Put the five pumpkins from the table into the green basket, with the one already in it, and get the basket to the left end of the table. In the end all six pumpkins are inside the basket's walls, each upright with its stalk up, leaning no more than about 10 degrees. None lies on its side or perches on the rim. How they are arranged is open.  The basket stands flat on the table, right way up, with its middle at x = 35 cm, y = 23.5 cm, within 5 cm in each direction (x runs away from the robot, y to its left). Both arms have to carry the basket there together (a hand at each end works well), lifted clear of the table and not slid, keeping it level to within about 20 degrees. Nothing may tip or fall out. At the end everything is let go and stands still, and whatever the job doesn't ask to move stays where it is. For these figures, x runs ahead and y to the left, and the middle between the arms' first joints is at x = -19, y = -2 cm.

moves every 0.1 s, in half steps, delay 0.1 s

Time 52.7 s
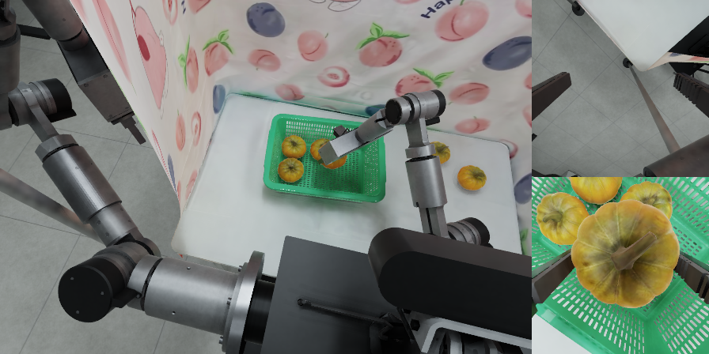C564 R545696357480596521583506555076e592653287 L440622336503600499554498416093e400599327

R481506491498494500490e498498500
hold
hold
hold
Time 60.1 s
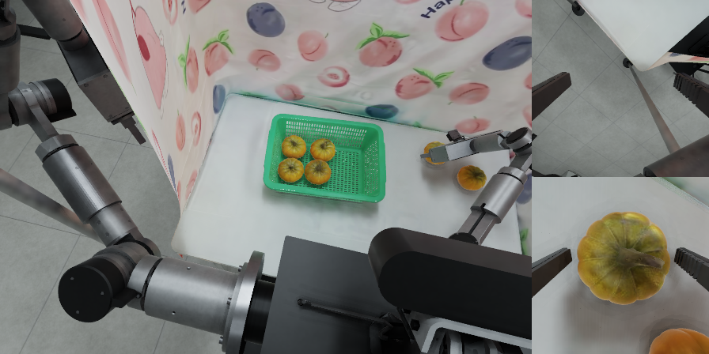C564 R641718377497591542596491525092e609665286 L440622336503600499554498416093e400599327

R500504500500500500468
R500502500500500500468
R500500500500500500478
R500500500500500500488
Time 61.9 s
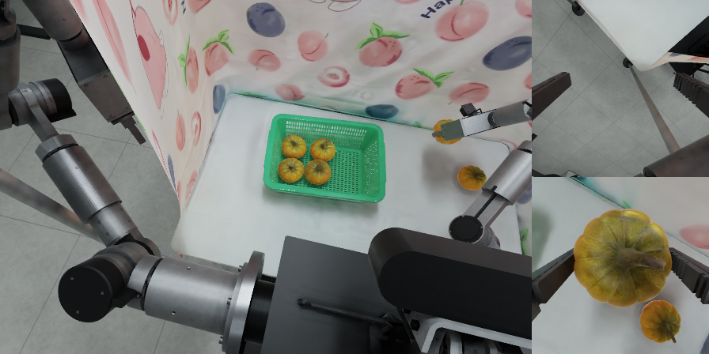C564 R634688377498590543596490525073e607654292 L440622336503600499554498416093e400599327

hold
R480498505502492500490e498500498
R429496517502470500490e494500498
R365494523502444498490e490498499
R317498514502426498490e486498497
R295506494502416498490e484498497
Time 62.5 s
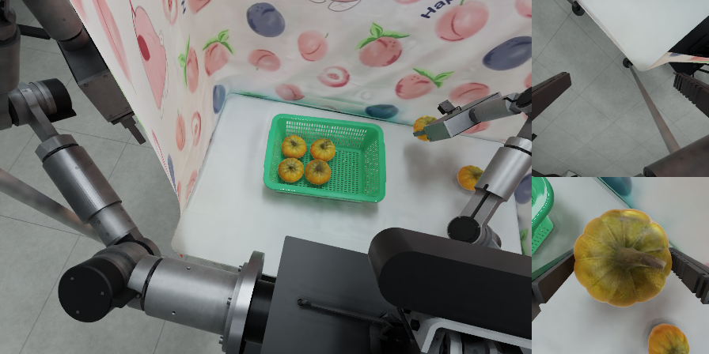C564 R610688380483590540581489558073e605654292 L440622336503600499554498416093e400599327

R299516469500416500490e484498497
R330520453496428500490e486496497
R370520451496442500490e490496499
R423514465498464502490e494498498
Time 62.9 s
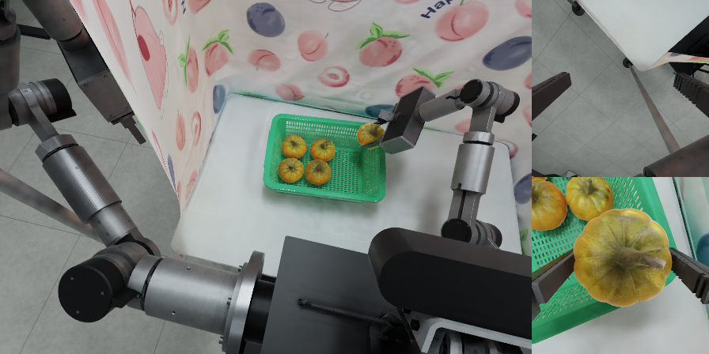C564 R572691372464590524538490592073e603653291 L440622336503600499554498416093e400599327

R471506486498488502490e498500500
R496500498
hold
hold
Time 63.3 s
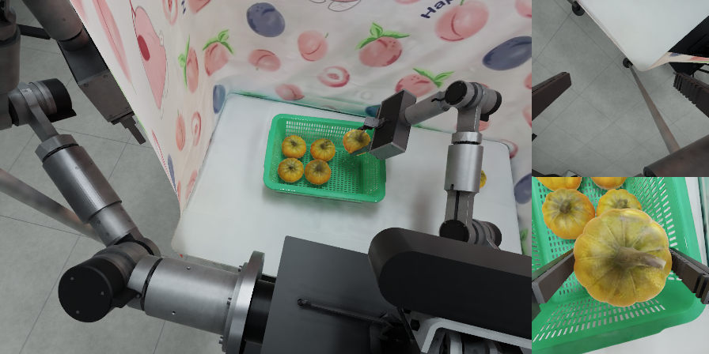C564 R569692370462590522533491594073e602654291 L440622336503600499554498416093e400599327

hold
R500512500
R502524500
R502530498
R502530498
R502528500
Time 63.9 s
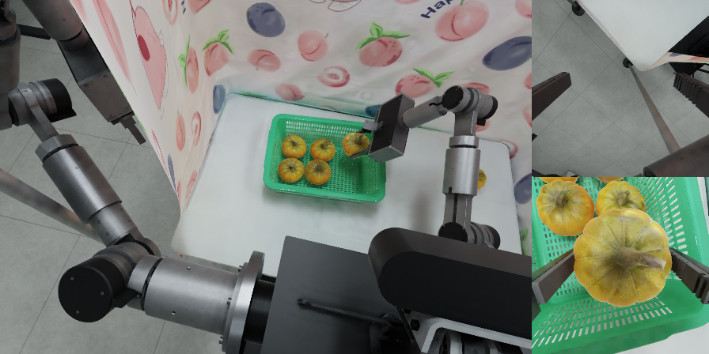C564 R569697369462590521533491594073e602656290 L440622336503600499554498416093e400599327

R502518500
R500518500
R500524500
R500530500
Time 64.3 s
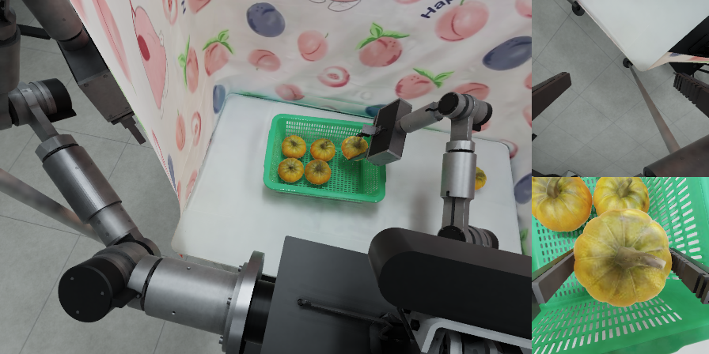C564 R569701370462590522533491594073e602658289 L440622336503600499554498416093e400599327

R500530500
R500520500
R500518498
R498524500
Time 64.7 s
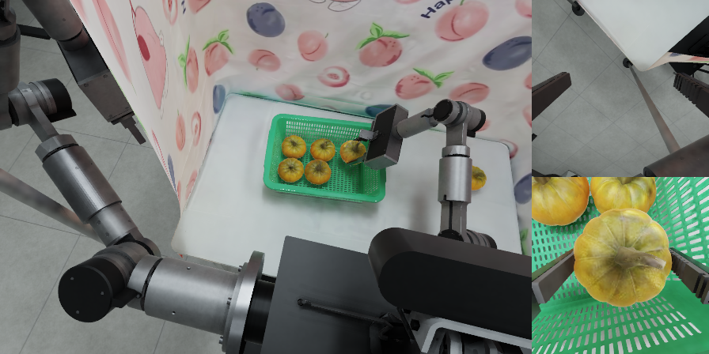C564 R569706370462590522533491594073e602660287 L440622336503600499554498416093e400599327

R500530500
R500522500
R500520500
R500524500
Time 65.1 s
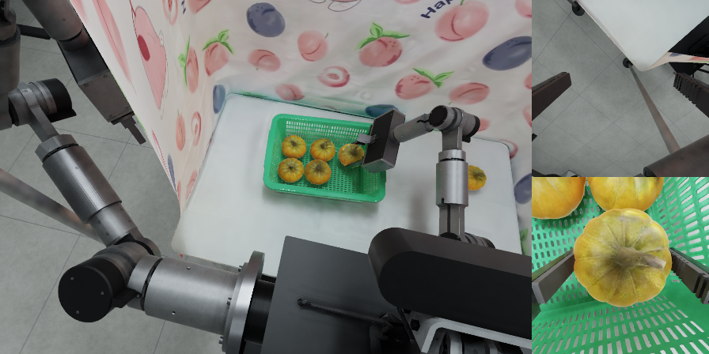C564 R569711370462590522533491594073e603662286 L440622336503600499554498416093e400599327

R500522498
R500520500
R500520500
R500514500
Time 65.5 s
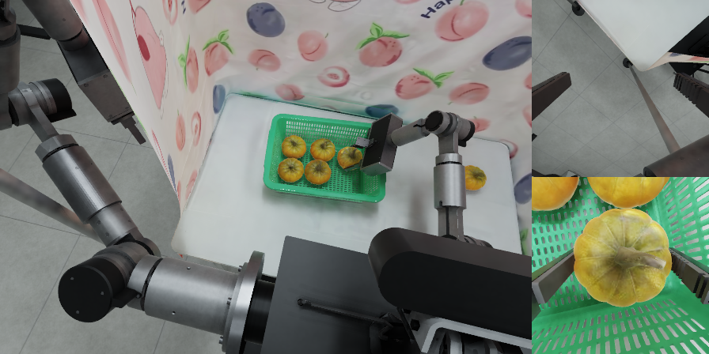C564 R569716370462590522533491594073e603663285 L440622336503600499554498416093e400599327

R500510500
R500506500500500500515
R500502500500500498515
R500502498500500498509
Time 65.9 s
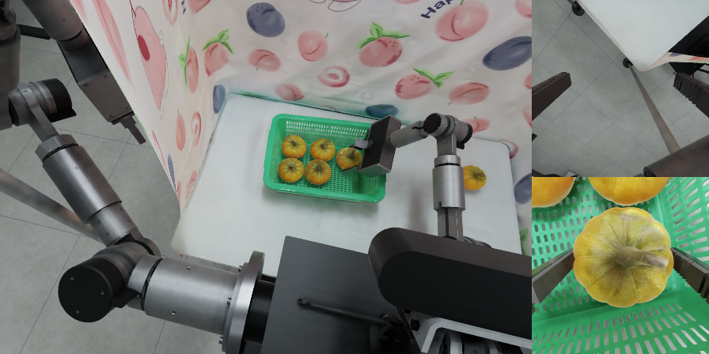C564 R569717370463590521533491594087e603664285 L440622336503600499554498416093e400599327

hold
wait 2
R500482498
R498462498
R498446498
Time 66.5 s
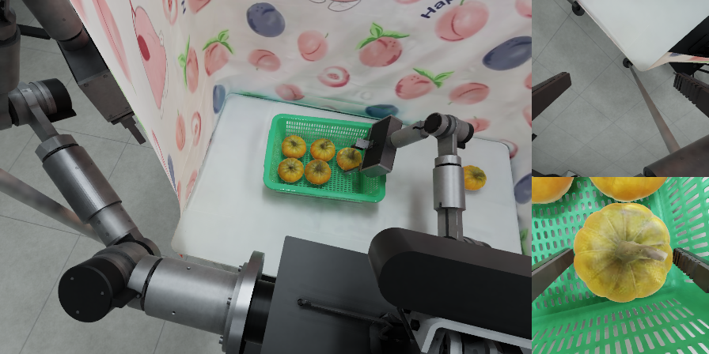C564 R569714369463590522533491594087e603663286 L440622336503600499554498416093e400599327

R500438498e505482516
R506424500500500500505e509478519
R514412499500500500505
R526412496
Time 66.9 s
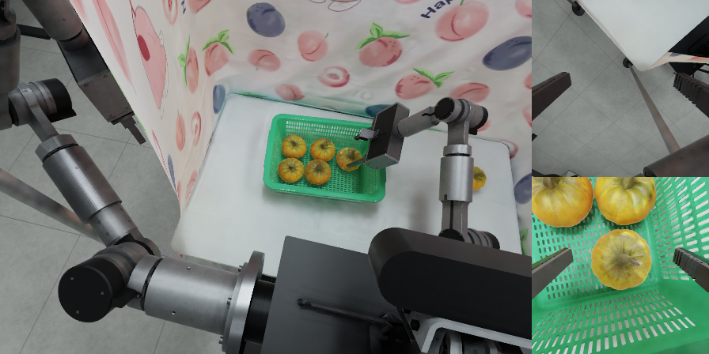C564 R570698369463590521533491594092e603658289 L440622336503600499554498416093e400599327

R532418494
R520454497
R506488500
hold
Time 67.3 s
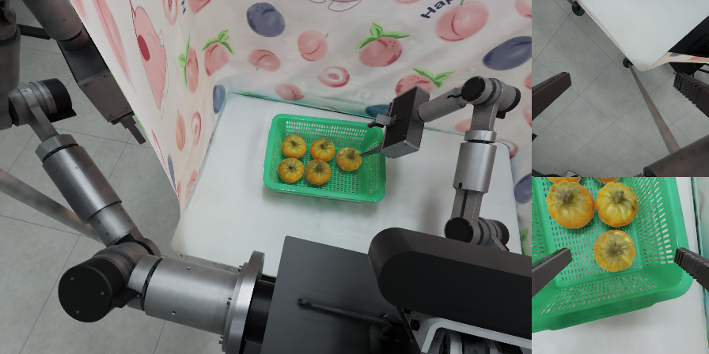C564 R574687368463590522533490594092e605654292 L440622336503600499554498416093e400599327

hold
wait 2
R508500503500504500500e500502500
R531498514500516500500e502502500
R562498526498534500500e504500500
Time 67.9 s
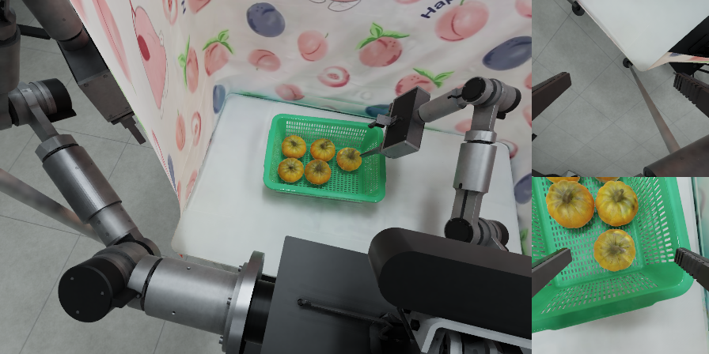C564 R577687369464590523537491592092e605654292 L440622336503600499554498416093e400599327

R592498534498548498500e504498502
R621502534496560498500e506498502
R644508524494572500500e508498501
R659514509492578501500e508500501
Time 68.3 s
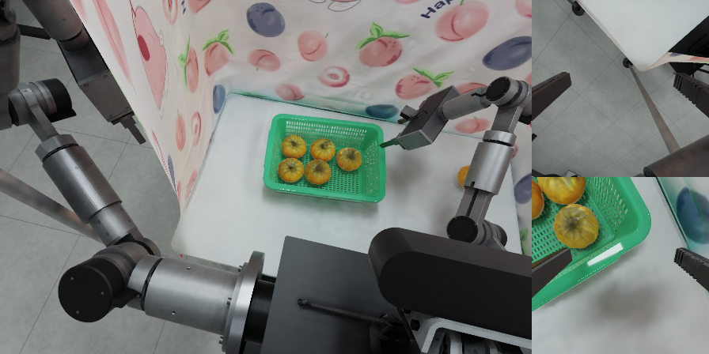C564 R601688376477592533574494567092e606653293 L440622336503600499554498416093e400599327

R672522492488582501500e510498503
R674530470486584501500e510498503
R663536451486580501500e508500501
R650542434486576501500e508500501
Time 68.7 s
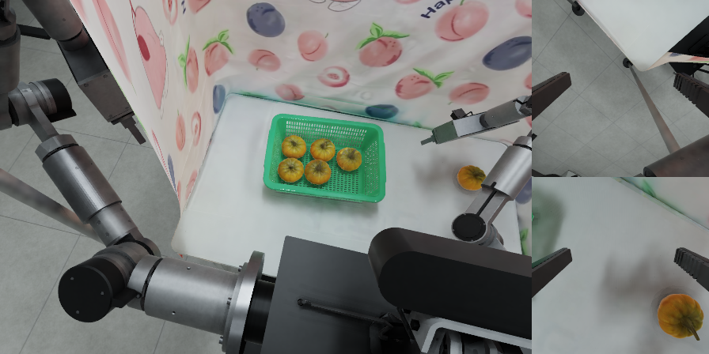C564 R638694370498595532599499512092e608653293 L440622336503600499554498416093e400599327

R629542425484568499500e508500501
R601536429486556499500e508500501
R570528443490540501500e506500502
R542518463492522501500e504500502
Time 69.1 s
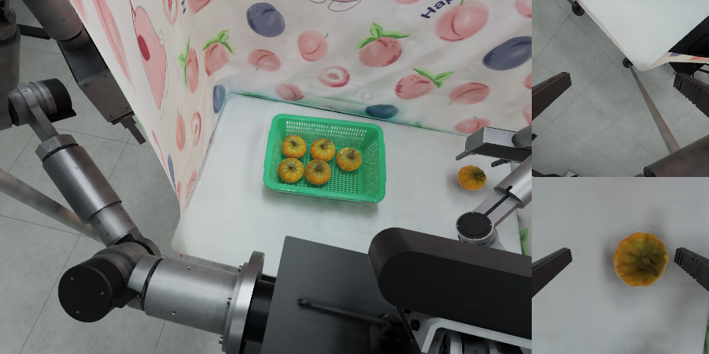C564 R660702356509597520595498470092e610653293 L440622336503600499554498416093e400599327

R515506485498508500500e502500500
hold
hold
hold
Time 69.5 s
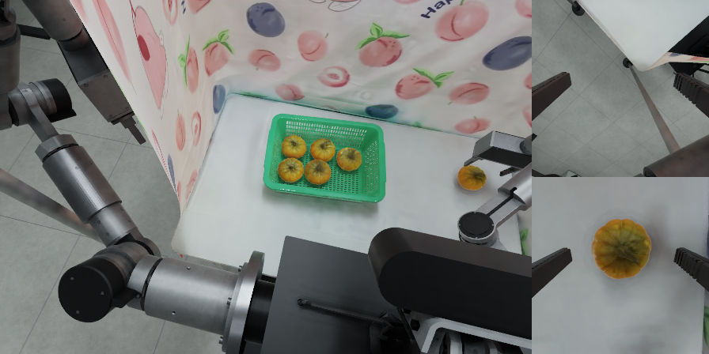C564 R663703354510598519594497466092e610654293 L440622336503600499554498416093e400599327

hold
R500512502
R502524502
R502528500
R502526500e513524491
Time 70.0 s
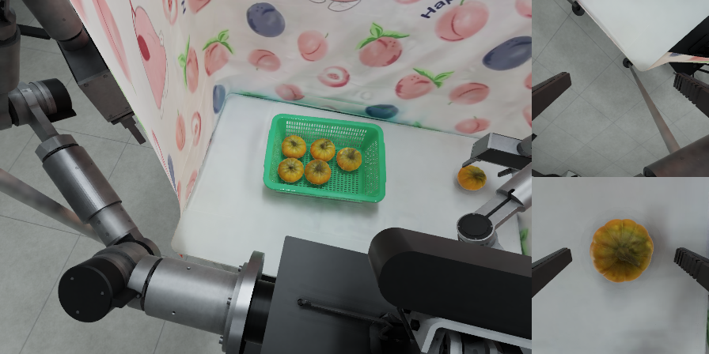C564 R663706354510598519594497466092e611656292 L440622336503600499554498416093e400599327

R500528500e515528489
R502530500
R500526500
R500526500
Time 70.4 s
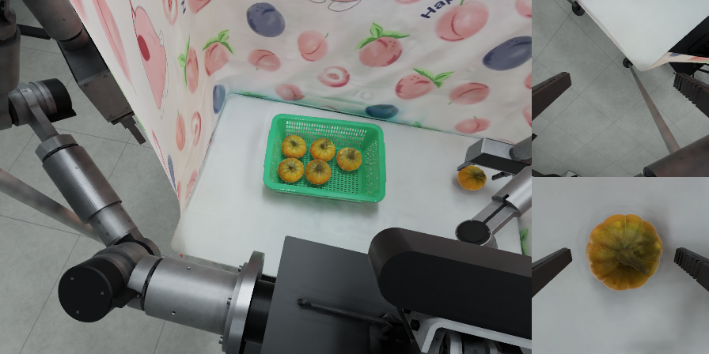C564 R663713354510598519594497466092e612660290 L440622336503600499554498416093e400599327

R500528500
R502518498e511516491
R502514498e514516493
R502516500
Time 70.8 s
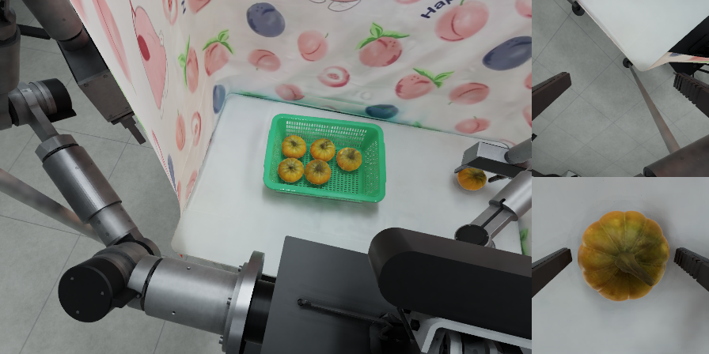C564 R663716354510598520594497466092e613662289 L440622336503600499554498416093e400599327

R500514500
R500510500
R500504500500500500468
R500500500500500500468
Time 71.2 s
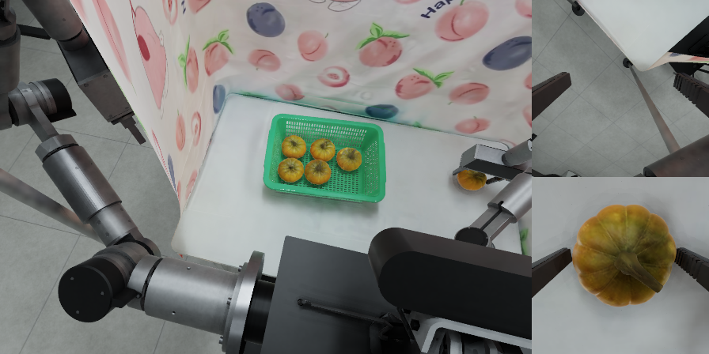C564 R663718354510598519594497466079e613663288 L440622336503600499554498416093e400599327

R500500500500500500478
R500500500500500500486
R500500500500500500486
R500500500500500500486
R500476500
R500450500
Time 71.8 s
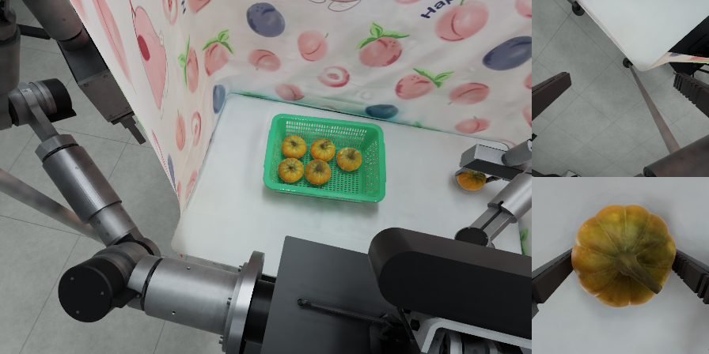C564 R663718354510598519594497466075e613662289 L440622336503600499554498416093e400599327

R494420500
R484404499e509472521
R470408500e503474518
R458416499
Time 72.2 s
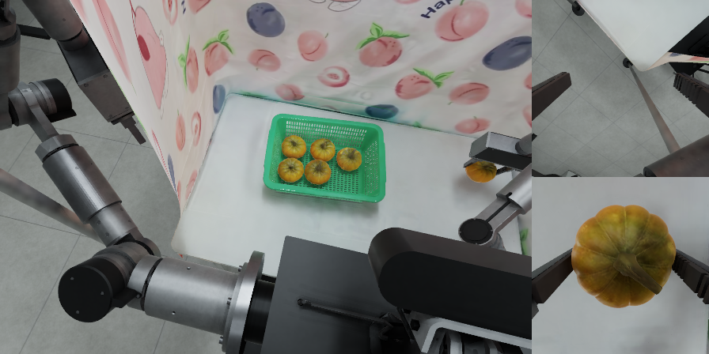C564 R660699354510598519594497466075e613657292 L440622336503600499554498416093e400599327

R474452500
R492486501
hold
hold
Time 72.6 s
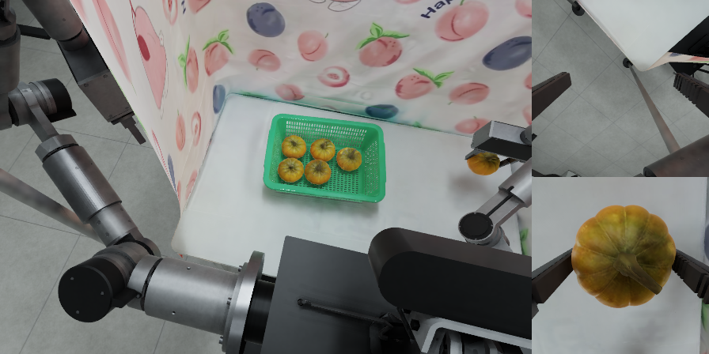C564 R656693354510598520594497467075e612654293 L440622336503600499554498416093e400599327

hold
R486496507500498500490e498500500
R448488526504490500490e488500497
R395480545508480499490e471504492
R345476549508474499490e461504487
R306478537506468500490e453506483
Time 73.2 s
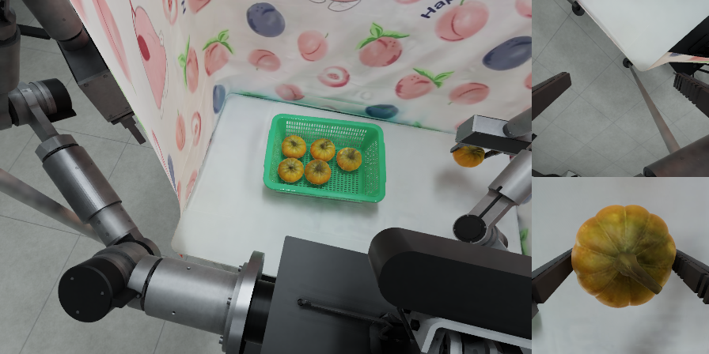C564 R636689362508596525597498477075e607655292 L440622336503600499554498416093e400599327

R281486517504462500490e448506479
R273498489500462500490e448506475
R285508462496464500490e450506475
R310516443494468498490e456506475
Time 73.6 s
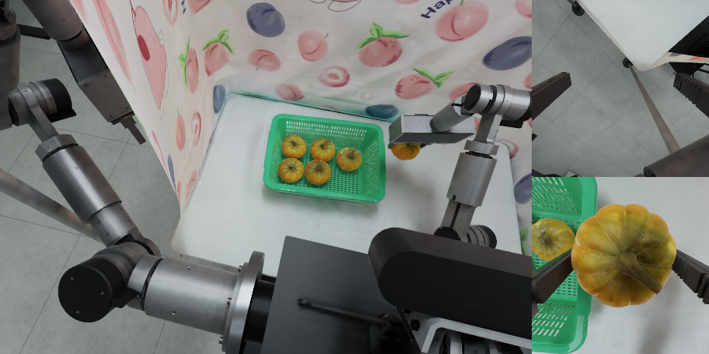C564 R590688361501596527600498504075e597656288 L440622336503600499554498416093e400599327

R345522436492474497490e464504478
R392520443492480497490e473502484
R437512462496488498490e483502489
R477504486e494502496
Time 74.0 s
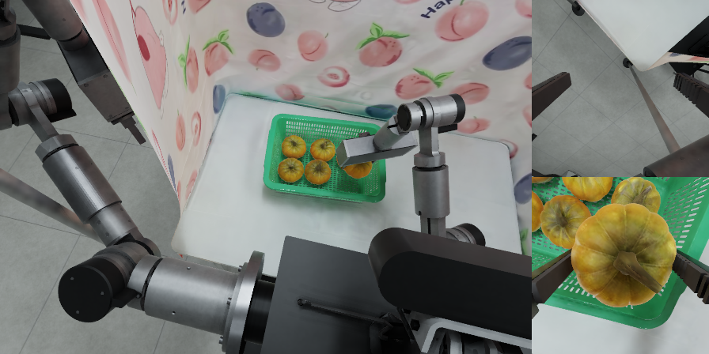C564 R564691350499598522598497519075e591657284 L440622336503600499554498416093e400599327

R496502498
hold
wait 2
R500512500
R502524500
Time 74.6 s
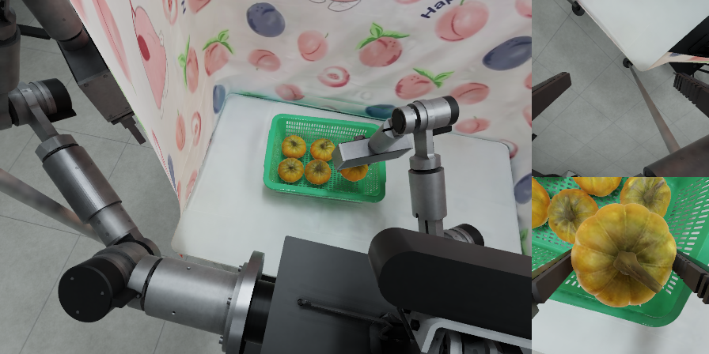C564 R564694349499598521598497519075e591658283 L440622336503600499554498416093e400599327

R502528498
R502528500
R502528500
R500518500
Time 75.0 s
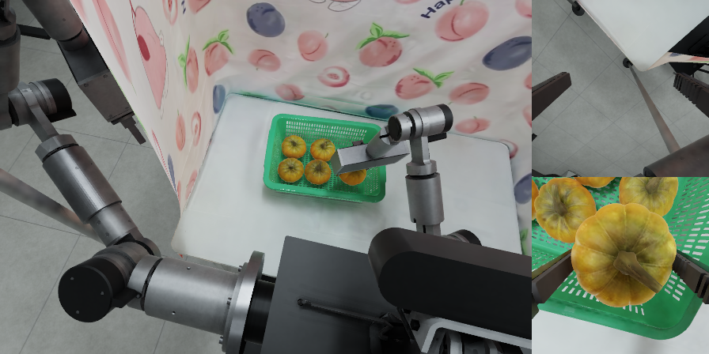C564 R564699349499598521598497519075e591661281 L440622336503600499554498416093e400599327

R500518498
R500526500e514512501
R500530500e516514501
R502528500
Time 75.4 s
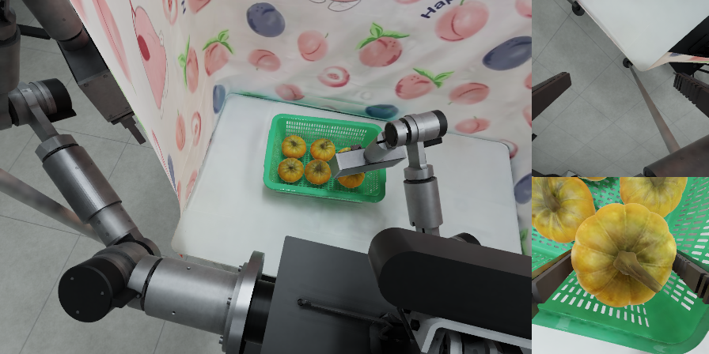C564 R564703349499598521598497519075e593663280 L440622336503600499554498416093e400599327

R500520500
R500520500
R500524500
R500530500
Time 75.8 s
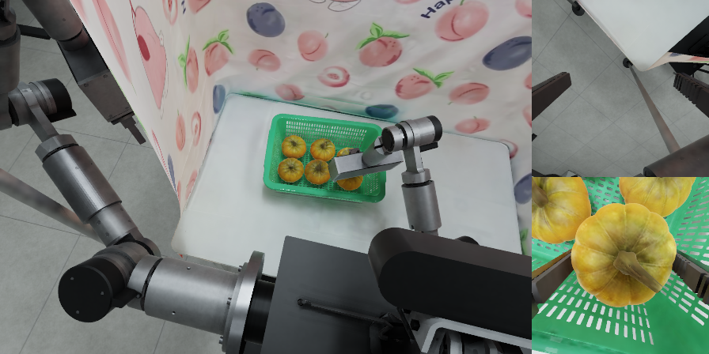C564 R564709349499598521598497519075e594666279 L440622336503600499554498416093e400599327

R500522500
R500520500
R500524500e514510501
R500522498e514508503
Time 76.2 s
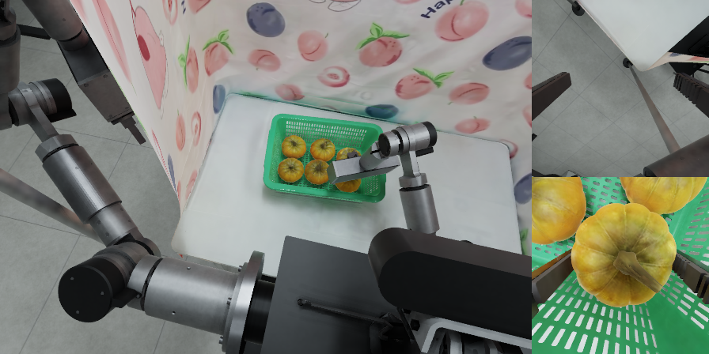C564 R564713349499598521598497519075e594668278 L440622336503600499554498416093e400599327

R502520500
R500520500
R500516500
R500512500
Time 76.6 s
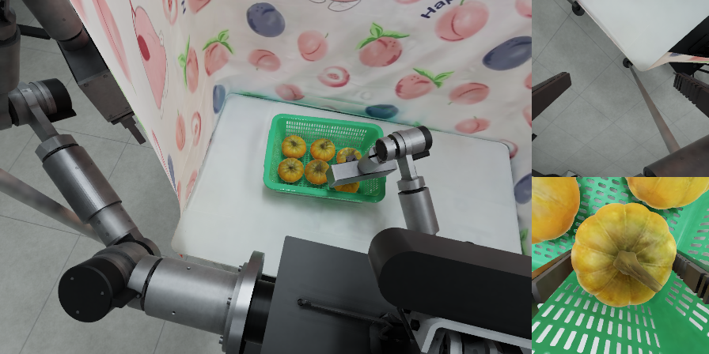C564 R564717349499598521598497519075e596669277 L440622336503600499554498416093e400599327

R500504500500502500514
R500502500500502500514
R500502498498500500507
hold
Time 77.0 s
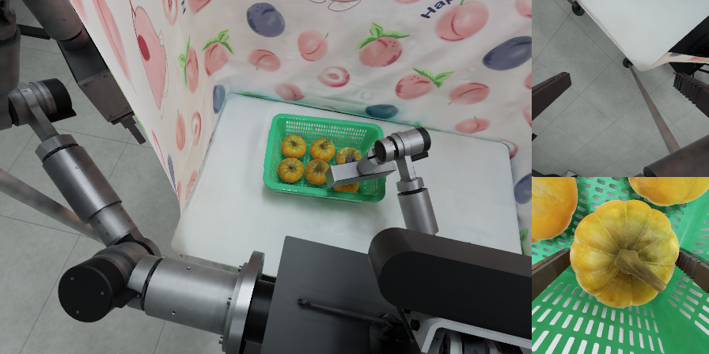C564 R564718349499598521598497519088e596670277 L440622336503600499554498416093e400599327

hold
hold
R498482500
R498464500
R500448502
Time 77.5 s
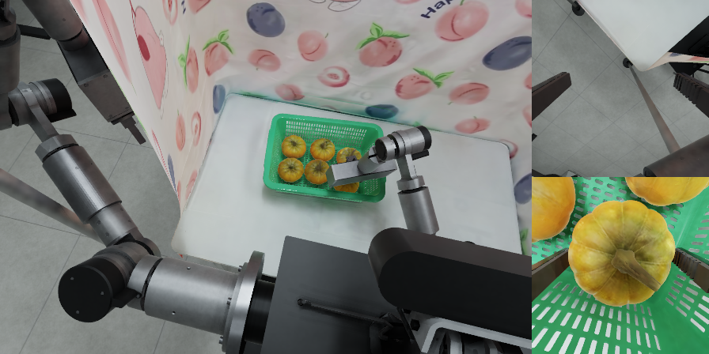C564 R565715349499598521598497518088e596668279 L440622336503600499554498416093e400599327

R500436500
R506422500502500500505
R512412499502500500505
R524414494e514464533
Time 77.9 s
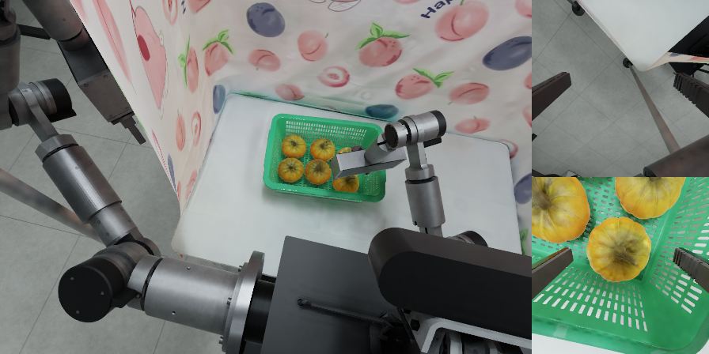C564 R566699349499598521598497518092e596662283 L440622336503600499554498416093e400599327

R532418494
R522454497
R506488500
hold
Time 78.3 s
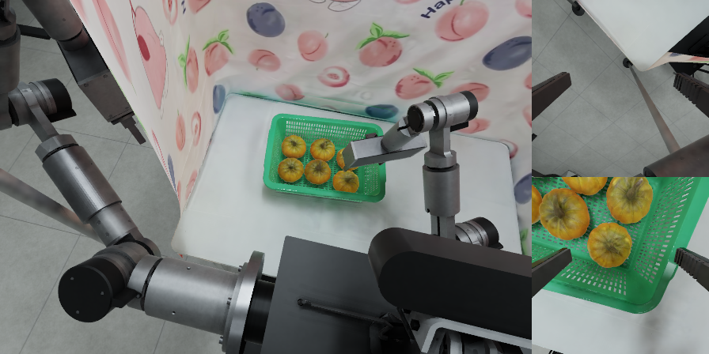C564 R570688348499598522598497518092e598658287 L440622336503600499554498416093e400599327

hold
hold
L500500506e500500500
L499496520498496498500e502498502
L497494538496490496500e506498504
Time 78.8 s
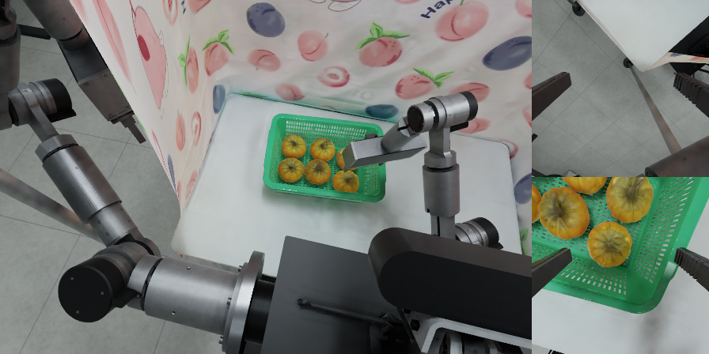C564 R570688348499598522598497518092e598658287 L440621339505600499556496417093e401599328

L490496559496484496500e508496505
L481498571496480498500e510496505
L467504578494478502500e513494507
L449510582494474504500e513494507
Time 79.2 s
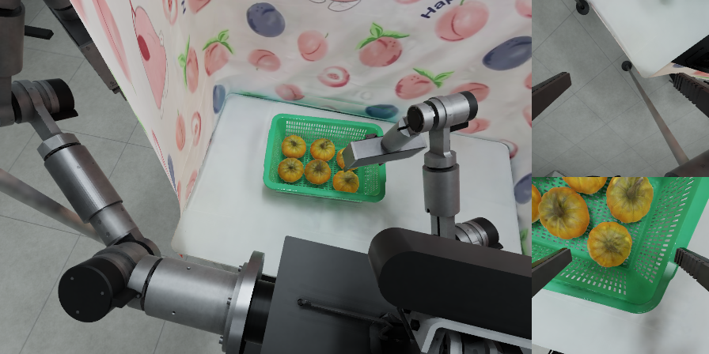C564 R570688348499598522598497518092e598658287 L436621353506600496566493425093e402598329

L433516577493470509500e513496507
L418522564491470515500e515496509
L409522548491472519500e515496509
L408520532489474519500e513496507
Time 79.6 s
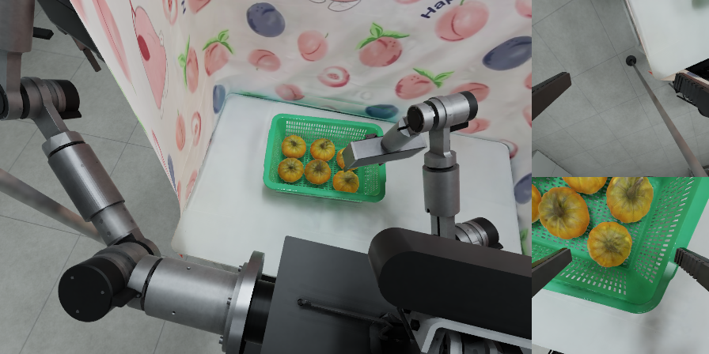C564 R570688348499598522598497518092e598658287 L419625367498600491581497441093e405597330

L413516518489478519500e513496507
L424512505491480515500e508498505
L446506498493486513500e506498504
L468504496495492508500e504498504
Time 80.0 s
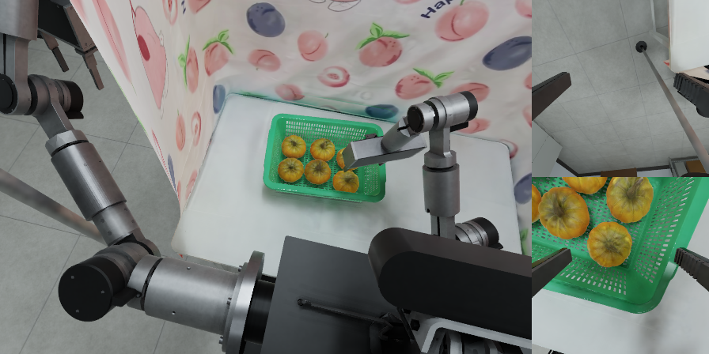C564 R570688348499598522598497518092e598658287 L403627369488598483588502453093e407596331

L488502499e502500502
hold
hold
hold
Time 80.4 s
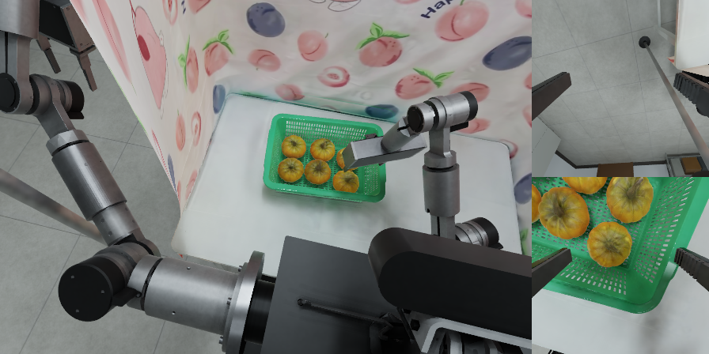C564 R570688348499598522598497518092e598658287 L401628368487597482589503454093e408597332

hold
L496508500496498502500e502504504
L484532497489496509500e509520511
L472560494479492519500e513544521
L459584485470488528500e522564527
L448600471460486535500e526584528
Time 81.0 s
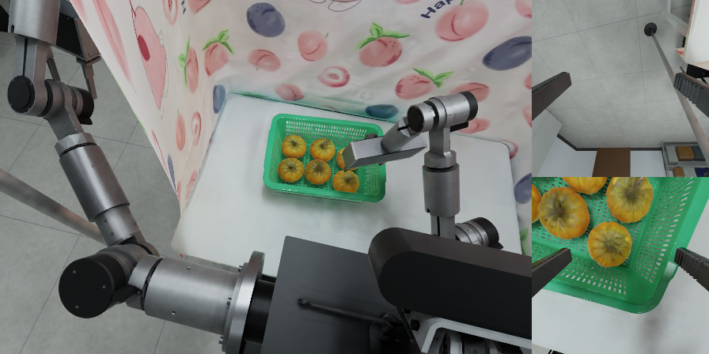C564 R570688348499598522598497518092e598658287 L395639367476591467591509458093e411606335

L441606456455488539500e528600524
L442598444451490543500e525608514
L443588434449492546500e524610504
L449572431451496543500e520610493
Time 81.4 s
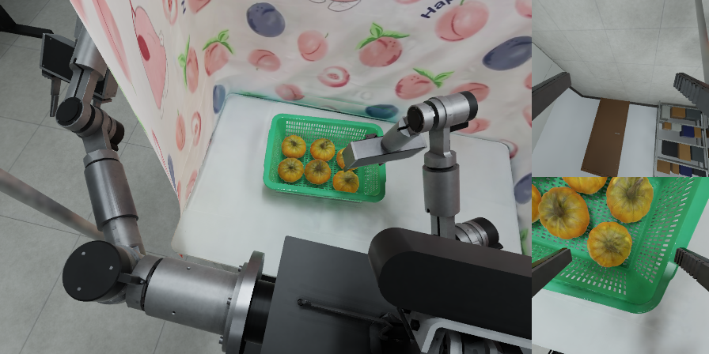C564 R570688348499598522598497518092e598658287 L382660356455562436589523460093e416626338

L457558431453498541500e517604485
L466542440458500535500e515588481
L477528453468502526500e511566481
L488514473481502515500e505540488
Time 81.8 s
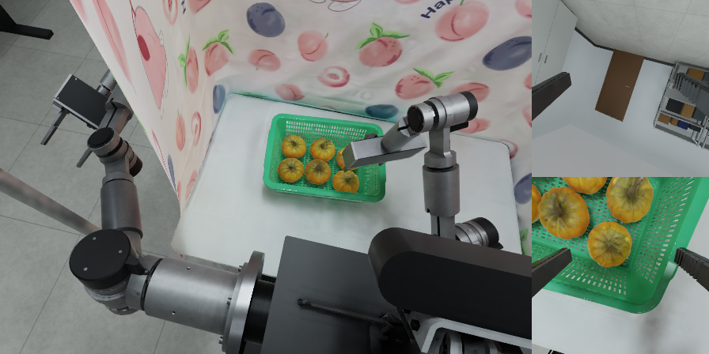C564 R570688348499598522598497518092e598658287 L375669343443528422582532452093e419643336

L495506490492500505500e504514496
hold
hold
hold
